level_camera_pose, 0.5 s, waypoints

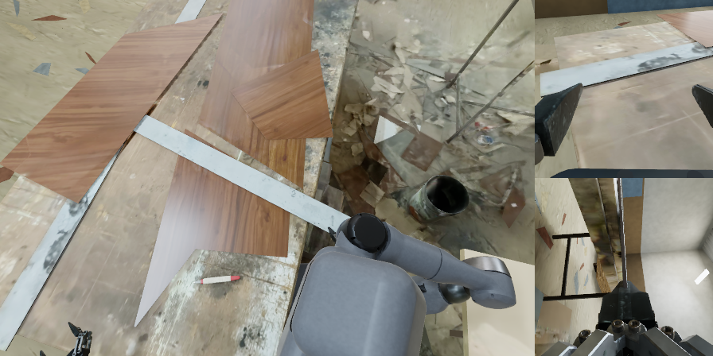R 242 1079 295, -49 0 87, 0 -100 0, 3. L -597 913 -63, -76 25 59, 62 1 79, 88. Camera 1083, 0 90 43, 100 0 0
R560770324451500587500400500003 L351728234424525559562501579088

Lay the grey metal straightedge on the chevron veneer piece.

R567762327449500586500400500000
